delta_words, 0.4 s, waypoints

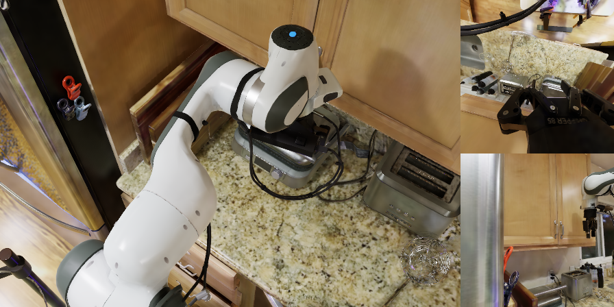R 146 934 604, 13 99 1, -89 11 43, 64. Camera 1480, 0 85 53, 100 0 0

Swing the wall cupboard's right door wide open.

R right 6 up 98 away 100 tipaway 23 cw 6 tipright 8 close 16
